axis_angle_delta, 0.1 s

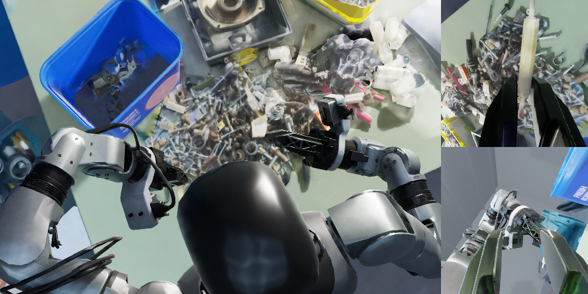R 169 -113 180, 52 79 34, 39 13 -91, 31. L 182 50 128, -31 -46 -83, 32 78 -54, 10. Camera 38 43 1016, 18 -9 -98, -42 -91 0

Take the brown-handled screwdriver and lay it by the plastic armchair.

right position: 0.0 0.0 0.0; gripper: 3.2
left position: -1.0 2.6 -1.6; rotation: 0.92 -0.03 0.40 8.2; gripper: 0.0
